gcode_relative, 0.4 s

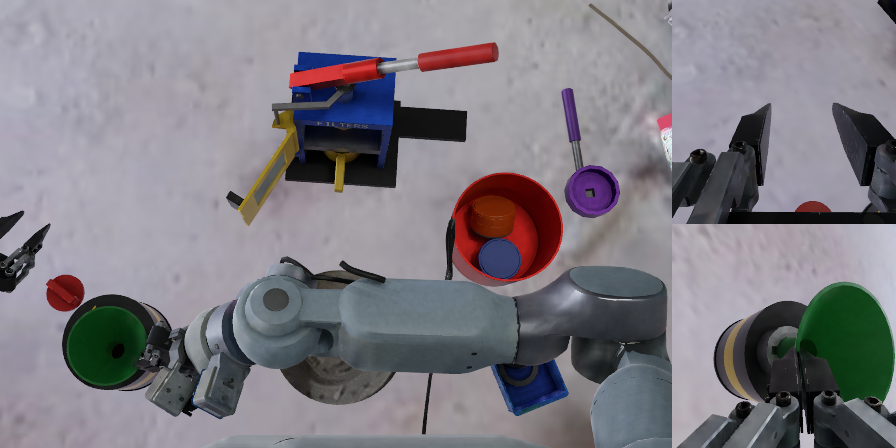R 160 283 225, -12 67 -73, 44 70 57, 3. L 351 439 211, 69 -33 -65, -42 -91 0, 40. Camera 127 26 1329, 19 0 -98, 0 -100 0

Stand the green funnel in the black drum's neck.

T1 G91 G1 X-2.6 Y5.2 Z-10.5 A-2.6 B-1.7 C-0.2 S0.0
T2 G91 G1 X0.0 Y0.0 Z0.0 A0.0 B0.0 C0.0 S40.0
